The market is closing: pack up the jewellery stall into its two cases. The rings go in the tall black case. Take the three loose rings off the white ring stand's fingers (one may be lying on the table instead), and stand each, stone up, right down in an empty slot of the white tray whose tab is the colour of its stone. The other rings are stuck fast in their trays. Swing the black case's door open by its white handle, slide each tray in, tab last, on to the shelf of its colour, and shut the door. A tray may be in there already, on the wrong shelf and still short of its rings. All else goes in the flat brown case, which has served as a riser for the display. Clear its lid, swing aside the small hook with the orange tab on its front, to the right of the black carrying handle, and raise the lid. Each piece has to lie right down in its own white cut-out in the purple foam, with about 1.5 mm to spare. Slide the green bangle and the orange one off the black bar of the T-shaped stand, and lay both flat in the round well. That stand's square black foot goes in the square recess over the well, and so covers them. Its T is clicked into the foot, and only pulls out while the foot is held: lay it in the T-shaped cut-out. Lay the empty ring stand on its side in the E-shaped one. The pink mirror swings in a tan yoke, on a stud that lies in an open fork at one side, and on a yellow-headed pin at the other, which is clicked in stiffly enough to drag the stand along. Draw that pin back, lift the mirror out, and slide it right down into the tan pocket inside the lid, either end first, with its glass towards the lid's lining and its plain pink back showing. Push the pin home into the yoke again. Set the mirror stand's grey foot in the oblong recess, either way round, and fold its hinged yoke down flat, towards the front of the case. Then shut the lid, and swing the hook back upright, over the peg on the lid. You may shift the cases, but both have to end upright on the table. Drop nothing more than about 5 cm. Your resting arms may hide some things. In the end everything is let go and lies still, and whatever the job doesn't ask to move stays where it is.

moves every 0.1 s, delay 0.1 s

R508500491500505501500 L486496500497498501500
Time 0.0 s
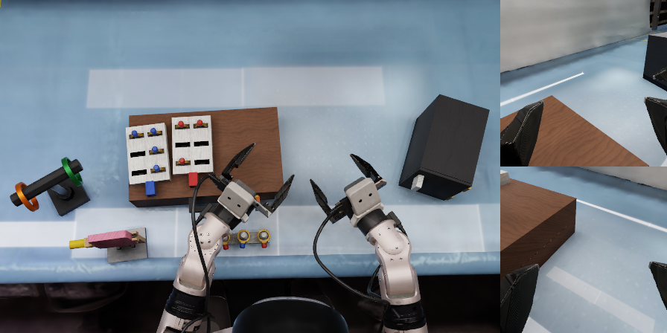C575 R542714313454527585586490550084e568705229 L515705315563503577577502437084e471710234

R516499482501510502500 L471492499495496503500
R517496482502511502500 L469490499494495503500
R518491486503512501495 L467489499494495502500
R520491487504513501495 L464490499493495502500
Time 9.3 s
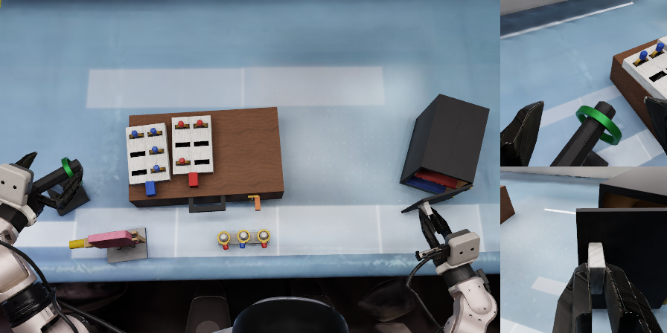C575 R583714294470521593595499530010e573699212 L422699312532547582593500464084e436685238

R504502489499487501491
R503501491499491501491
R504502491499491501491
R504501490499490501491
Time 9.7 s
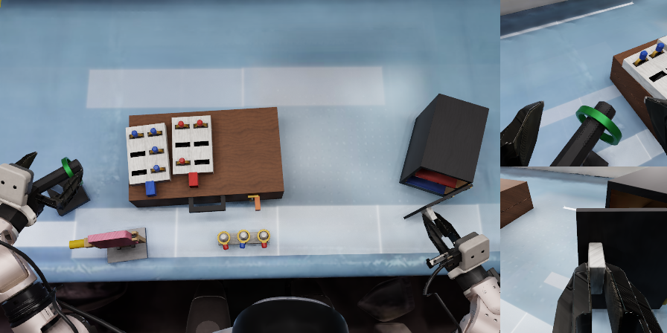C575 R584714292458521589590499543010e576697215 L422699312532547582593500464084e436685238

R504501490499491501491
R502501493499495501526
R501501495499498501526
R502501496499500501520
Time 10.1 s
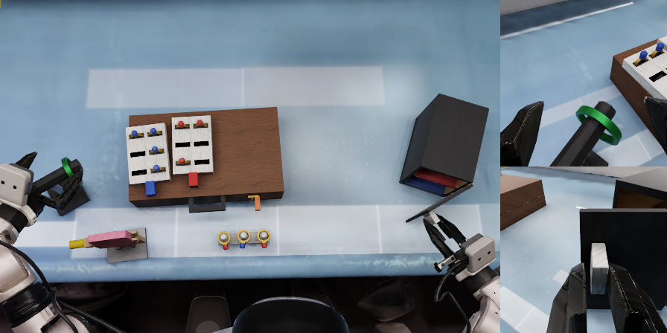C575 R584714290450521584586499551023e578697217 L422699312532547582593500464084e436685238

R504502496
R504502496
R503501497
R503500498
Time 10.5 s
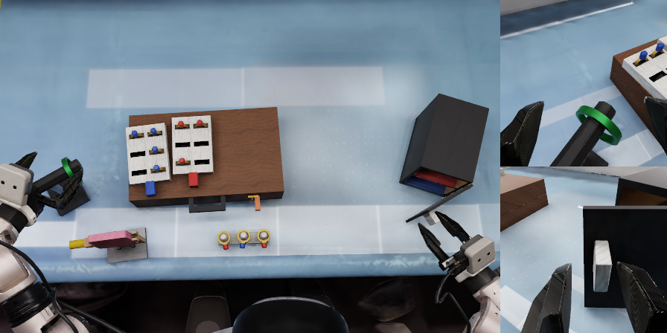C575 R584715290450521584586500551034e578696217 L422699312532547582593500464084e436685238

hold
hold
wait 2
R504496488499501500500
R508491476499502500500
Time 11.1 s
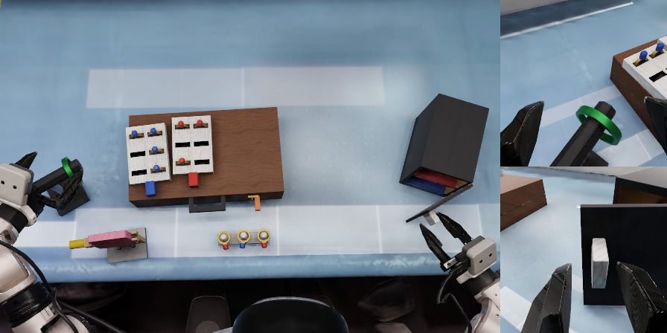C575 R585715289451521584586500550034e577696215 L422699312532547582593500464084e436685238

R502482469499507500500
R493473471499512500500
R487470481500515500500
R486469491500515499500
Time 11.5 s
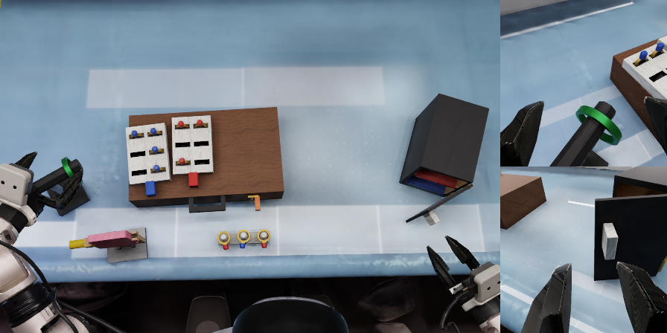C575 R585710278459525588591503541034e574692204 L422699312532547582593500464084e436685238

R487470503500516499500
R487470508499517499500
R481476518499517499487
R476483524498517500487
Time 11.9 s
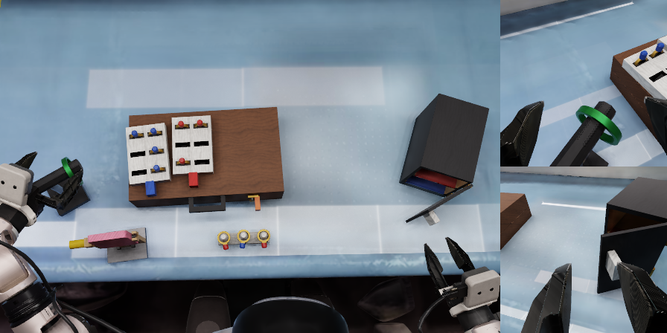C575 R580699279480527594598501521030e570688196 L422699312532547582593500464084e436685238

R477491522497514500492
R475502522496511501488
R474511523496510500489
R472515524497509501494e507518527
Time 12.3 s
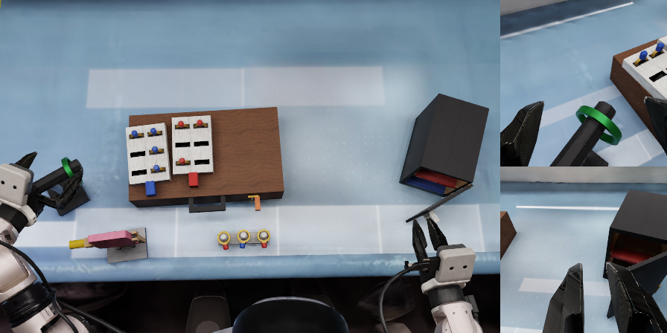C575 R574696287493528596600501507015e571691200 L422699312532547582593500464084e436685238

R481522519497512500495e501517523
R490526516497514500495
R502526512499518500491
R510524509500518499495
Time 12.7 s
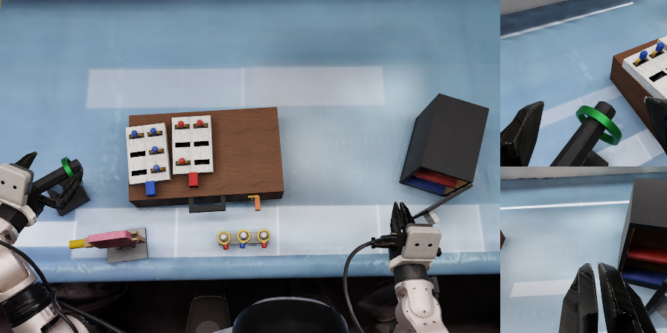C575 R568702295506530595600502493002e571697208 L422699312532547582593500464084e436685238

R515520506501519498500
R515514506502517497500
R511508505502513498500
R509505504502511498500
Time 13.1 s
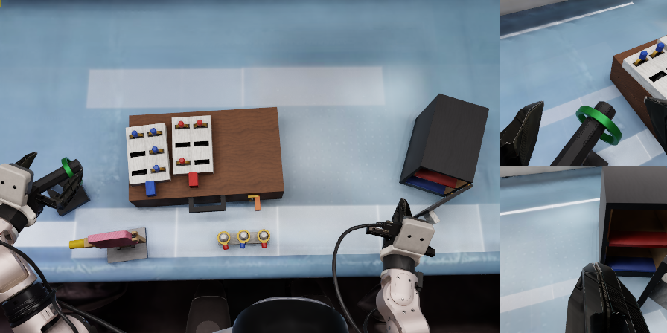C575 R573709297526530592596501472000e566702211 L422699312532547582593500464084e436685238

R508503504502511499500e496505507
R507502504503510499500e496505508
R503500503502506499500
R502500503502505500500
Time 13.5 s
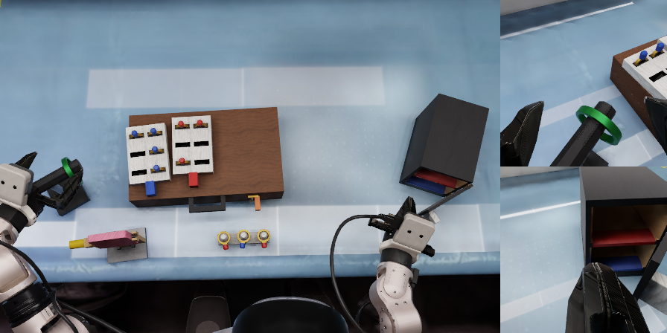C575 R576711298537529588592500461000e564704213 L422699312532547582593500464084e436685238

R504499503502506500500
R505500504503508500500
R505499503503507499500
R502498502502504499500
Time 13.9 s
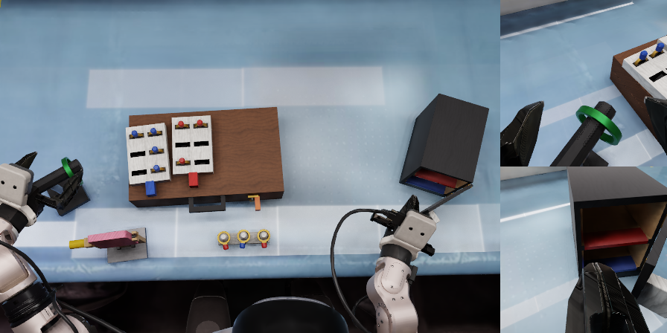C575 R579712299545528585588501453000e563705215 L422699312532547582593500464084e436685238

R499497502
R497497502
R497498501
R497498501
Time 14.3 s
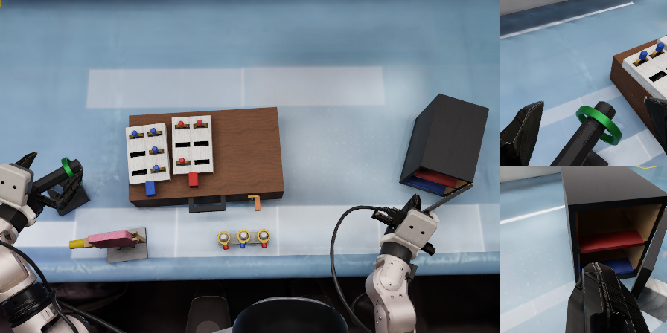C575 R579711299546527585588500452000e562705216 L422699312532547582593500464084e436685238

R497498501
R497498501
R498498500
R499498500
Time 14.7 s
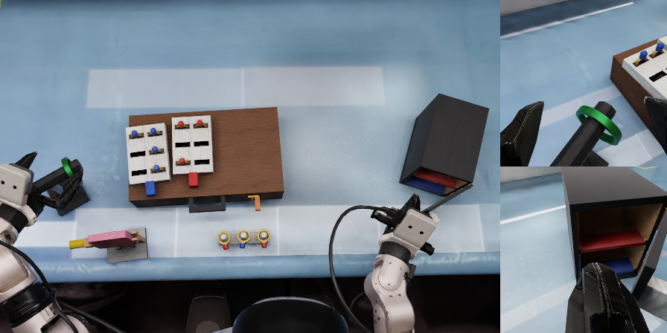C575 R579711299546527585588500452000e562705216 L422699312532547582593500464084e436685238

hold
hold
hold
R505503509
R511507517500501500500
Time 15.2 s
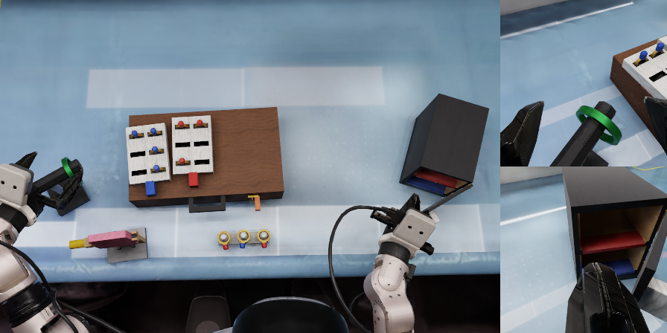C575 R579711300546526585588500452000e562706216 L422699312532547582593500464084e436685238

R516507502500504500500
R518506480499506500500
R520501468500508500500
R522496469502510500500
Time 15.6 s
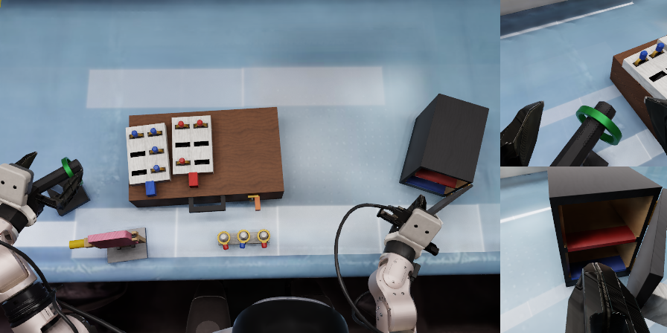C575 R583714298550528582585500448000e562705215 L422699312532547582593500464084e436685238

R526495473502512500500
R528496477502512500500
R521497485502509500500
R520498488501509500500
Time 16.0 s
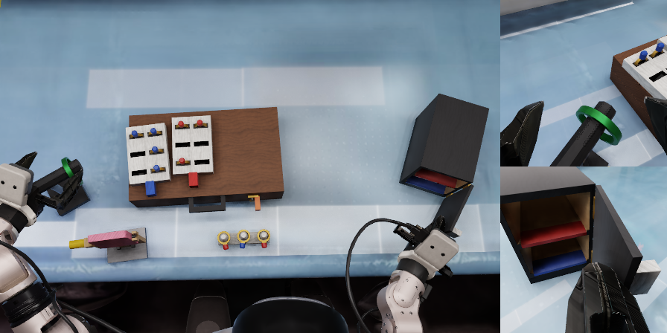C575 R591713289560526576579500438000e560703208 L422699312532547582593500464084e436685238

R520500489500509500500
R521501489500509500500
R515502492500506501500
R513502494500506501500
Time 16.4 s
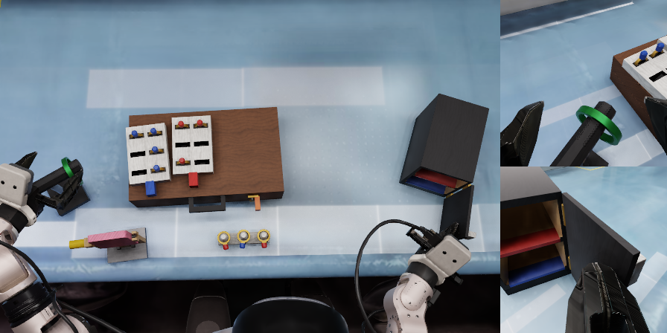C575 R597712286566525571573500432000e559703208 L422699312532547582593500464084e436685238

R513502495499506501500
R513502496499506500500
R512502495499505500500
R512502495499505500500
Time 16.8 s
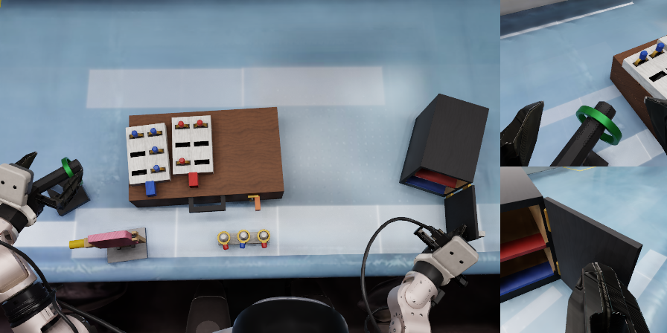C575 R600712285570525567569501428000e560704209 L422699312532547582593500464084e436685238

R512502495499505501500
R511502496499504501500
R508502497
R505502497
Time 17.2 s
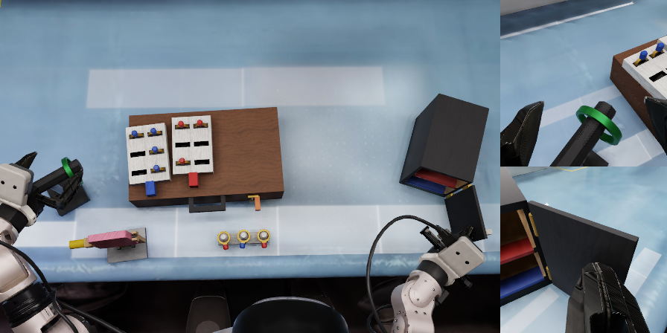C575 R603712284572525564566501425000e560704210 L422699312532547582593500464084e436685238

R503501498
R503501498
R503501498
R503501499
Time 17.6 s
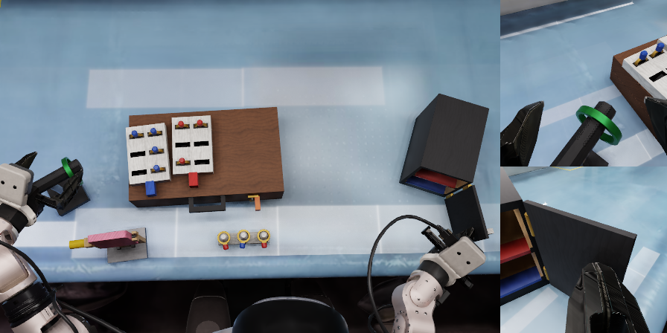C575 R603712284573526564566501425000e560704210 L422699312532547582593500464084e436685238

R502501499
R502501499
hold
hold
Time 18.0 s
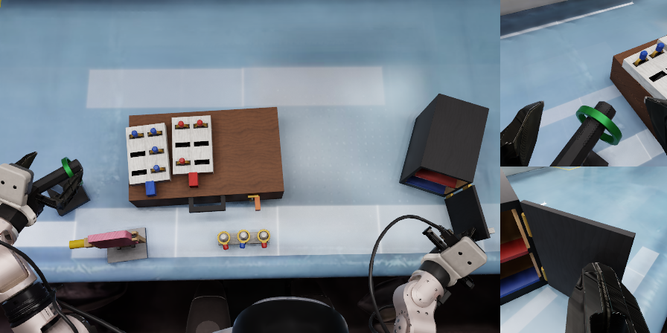C575 R604713284573526563566501424000e560704210 L422699312532547582593500464084e436685238

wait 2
R487498494 L503496500500502504500
R475495488 L506491500500504509500
R473486498502495499500 L511488500501508516500
R480477511504491497500 L513488501501509519500
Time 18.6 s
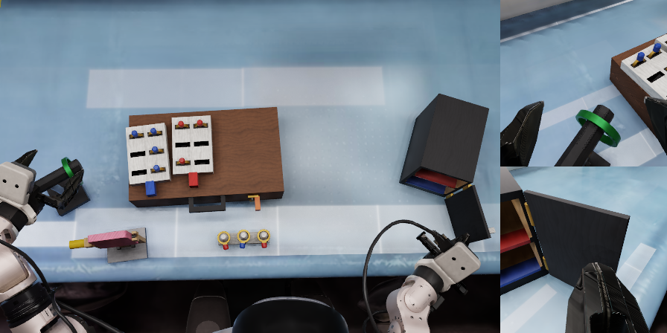C575 R600712281573527563565500424000e559703208 L423697312532548582592506460084e435684238

R488474520504489497514 L515489502501511520500
R491475523504488498508 L516489503501511520500
R494476523504488498518 L517492502501512520500
R494477523504488498511 L518493502502512519500
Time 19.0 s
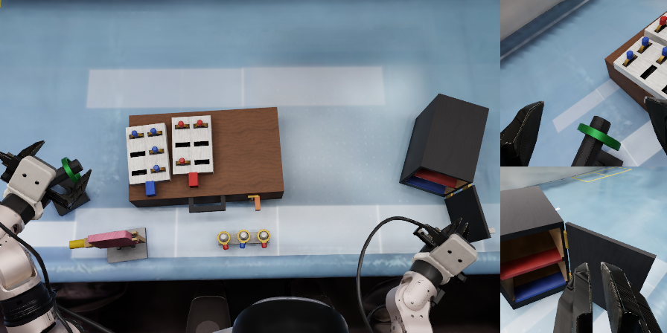C575 R596704287566521572574500432011e562703210 L428693313531554578582527449084e434682237

R494477523503488499525 L519493502503512519500
R494476523503488499519e524494517 L520493503503512519500
R494476522503488499527e524492516 L521494502503513519500
R495478522503489499517 L522495502503514518500
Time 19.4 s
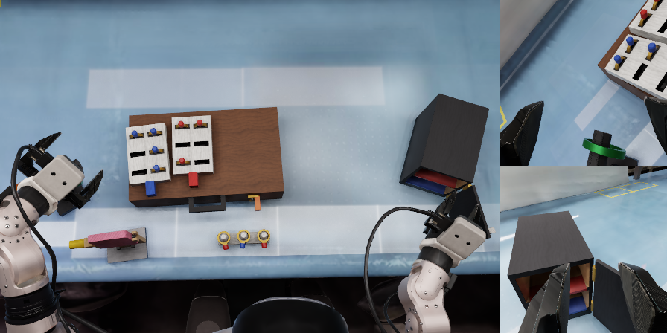C575 R594695295556516582583500444040e570702215 L435690314530558576565545439084e433680237

R496479522503489499516 L523496501504514517491
R496478523503489498508 L523497501504514517491
R497477523503489498505 L525497500505515517488
R497477523503489499500 L525498500504515516493
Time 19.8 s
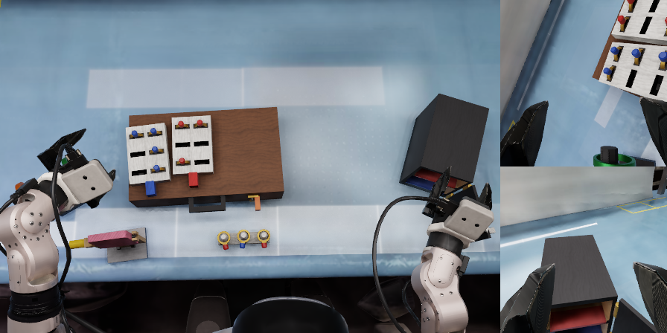C575 R593687303544511589590499456059e576699221 L443688314530561573543560432074e433678237

R499486515502493500500 L526499499505516515490
R500494507501497500500 L526500498504516515493
L527502497505516515490
R500498501 L528503496505516515493
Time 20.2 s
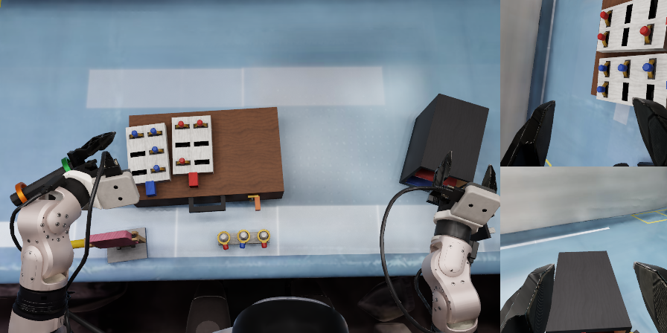C575 R592683308537510592593499462060e579697226 L453688313533564570517569429062e432676237

R500498501 L528505495505517514490
R500498501 L528505494505518513493
R500498501e503496498 L528507493504518513490
Re504496498 L528508492504518512493
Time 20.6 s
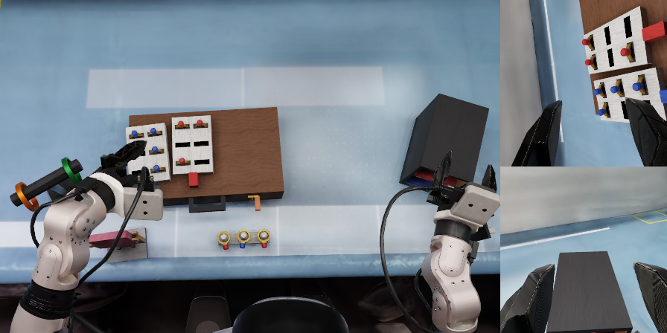C575 R592683308537509592593499463060e580697226 L463690311536566566490573433050e432675238

L528510490504518512489
L528512489504518511493
L527513487504519511490
L527514486504519511493
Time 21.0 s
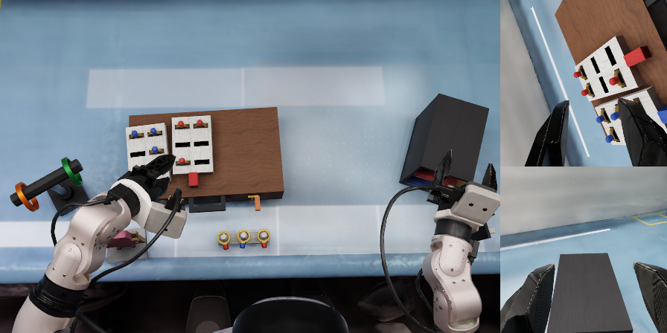C575 R592682308537509593593499463060e580696225 L472693307541568561465573441038e432675239

L526516485504520510490
L526516484504520510493
L525518483503520509492
L525519481503520509495
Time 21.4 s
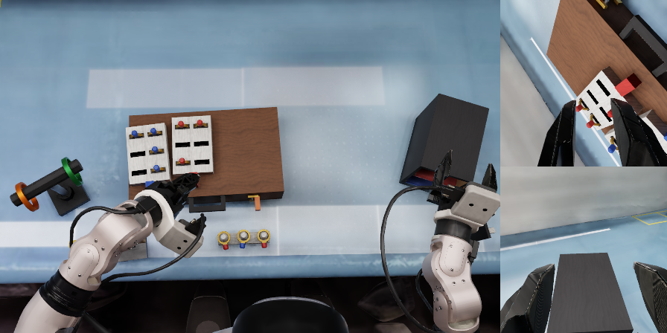C575 R592682308537509592593499463060e580696225 L481698302546571553443569456026e433675241

L523520479502520508500
L522521478502520508500
L521522477502521507500
L520523477502521507500
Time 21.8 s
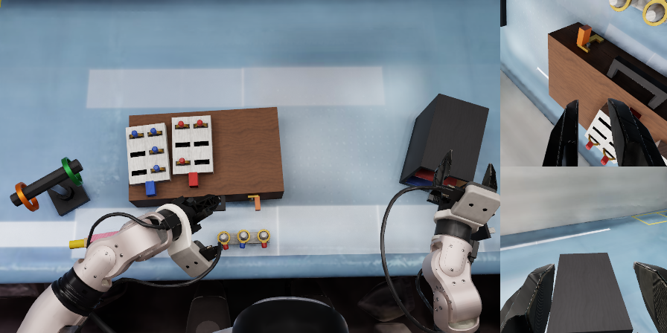C575 R592682308537509592593499463060e580696225 L490706293550575542426563477023e434677242

L518524475501522507500
L517523475501521507500
L511516482500514504500
L509515485500512503500
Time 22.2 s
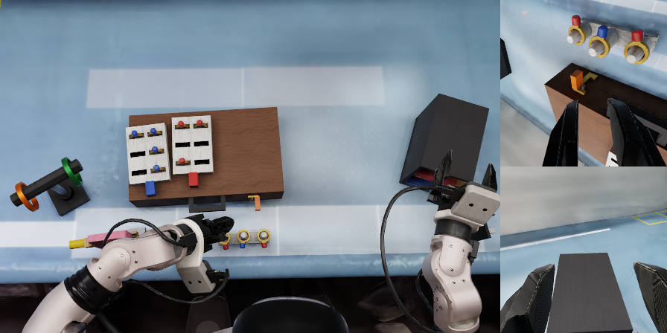C575 R592682308537509592593499463060e580696225 L494712287552579533418556495023e435680243

L508514486500512502500
L508515485500512503500
L506512489499509502500
Re503496497 L506510491499507501500
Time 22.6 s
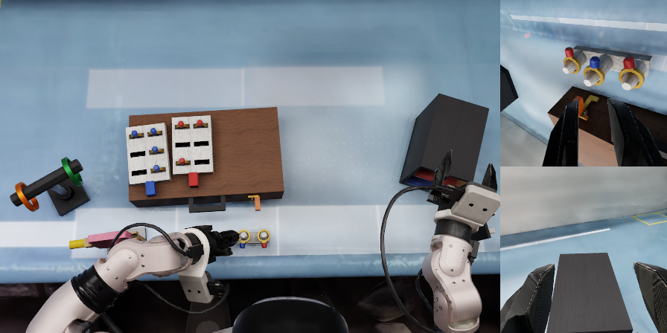C575 R592682308537509592593499463060e581696225 L496717282552581526415553507023e435681244

Re503496497 L505509493499506501500
L504509493499505501500
L504508494499505500500
L504508494499505500500
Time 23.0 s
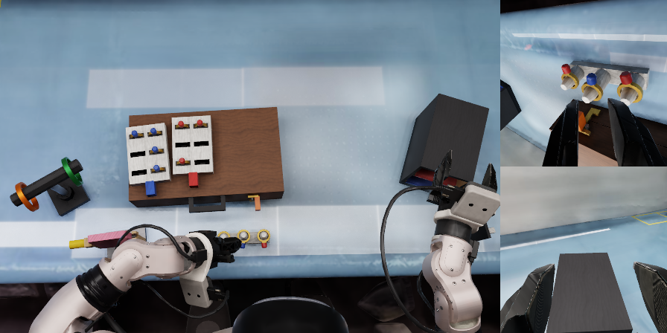C575 R592682308537509592593499463060e581695225 L497720279552583522414550513023e436682244

L504508494499505500500
L504505495499504500500
L504503497
L503501499
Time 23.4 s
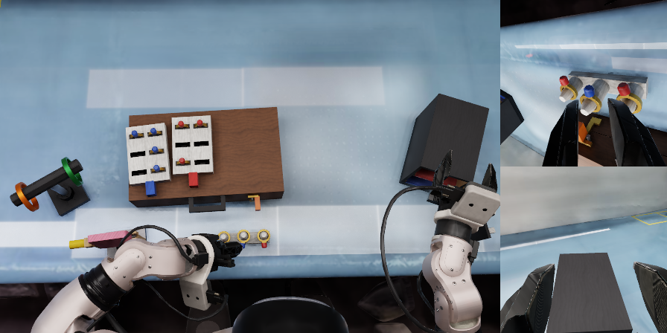C575 R592682308537509592593499463060e581695225 L497722278552583520414549517023e436683245

L503501499
L503500499
L503500499
L502500499
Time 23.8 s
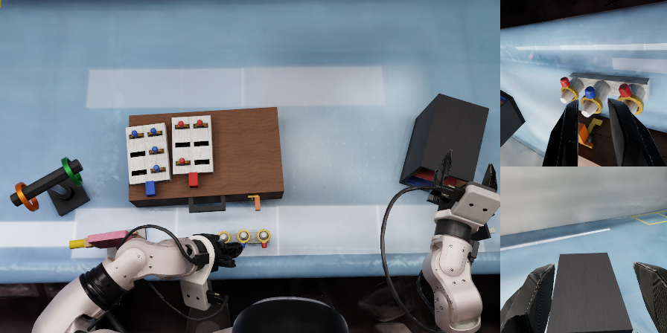C575 R592682308537509592593499463060e581695225 L497722278552583519415549518023e437683245

hold
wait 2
L504505501500497499500
L507509503499495499500
L507511504500495500500
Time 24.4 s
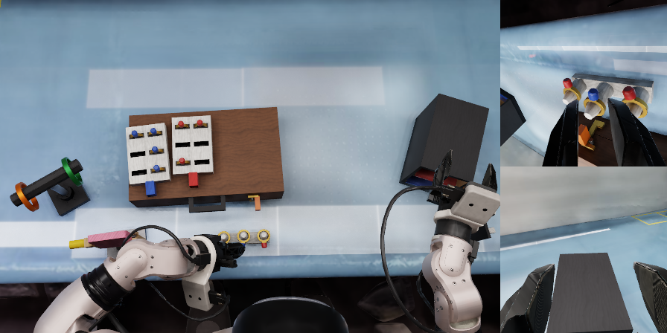C575 R592682308537509592593499463060e581695225 L499723278553582520416551515023e437685245

L504510504500496501500
L501507503500497501500
L501506502
L501506502
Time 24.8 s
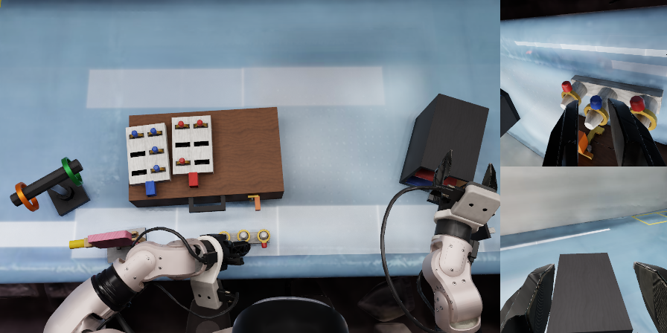C575 R592682308537509592593499463060e581695225 L501726279553582521415551512023e439688245

L503508502
L503508502
L503505502
L501502502501500501485
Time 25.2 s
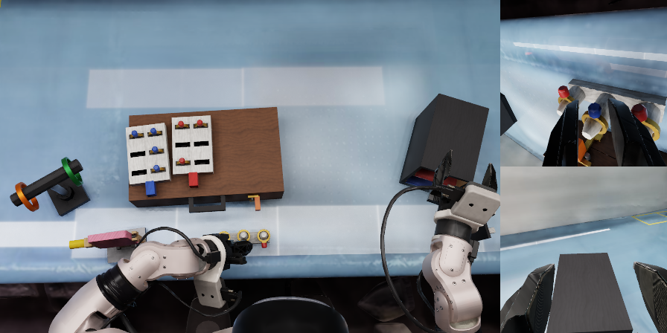C575 R592682308537509592593499463060e581695225 L502728279552583521415551511023e440689245

L500500501501500501485
L500500501501500501492
hold
hold
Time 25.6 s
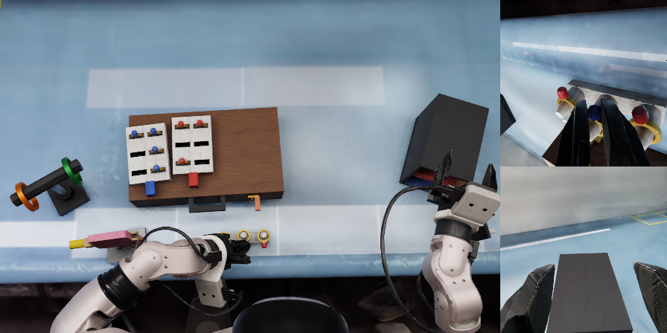C575 R592682308537509592593499463060e581695225 L502728279552583521415551510010e441690245

hold
hold
L500490500
L500480500
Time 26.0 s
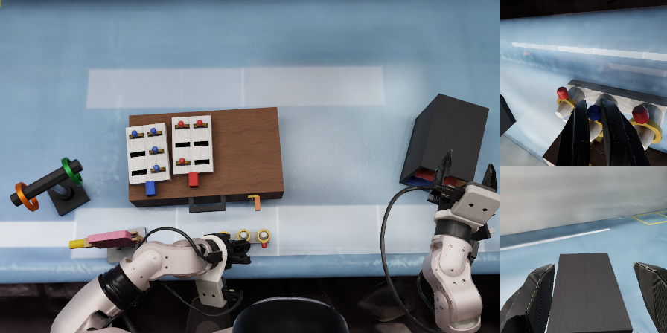C575 R592682308537509592593499463060e581695225 L502728279551583522414550511010e440689245

L499471500500499497500
L496469501499497496500
L492473503498496494500
L491475505498495492500
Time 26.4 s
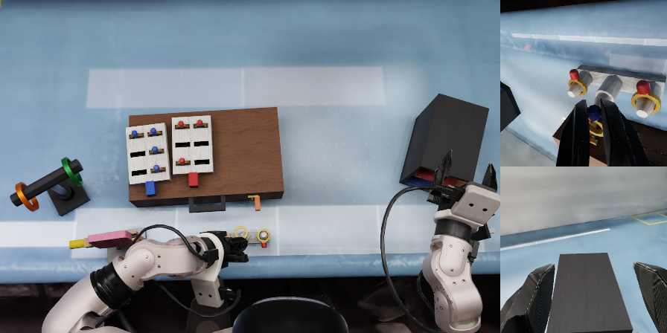C575 R592682308537509592593499463060e581695225 L500720280552583523415551509010e438686246

L486473508497492489500
L483470511497489486500
L481467513496486484500
L483465515496484482500
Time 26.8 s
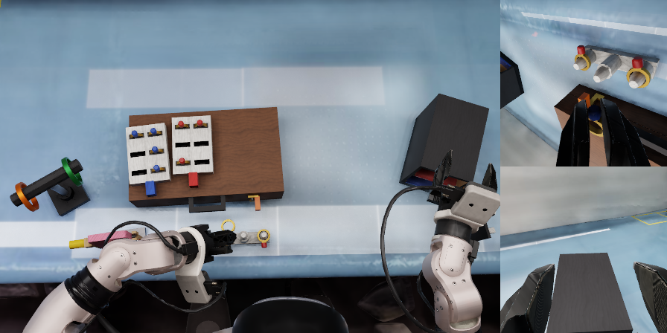C575 R592682308537509592593499463060e581695225 L495712282558577525420561499010e434679242

L485465516496483481500
L486466517497483481500
L487469518497483482500
L488470517497483483500
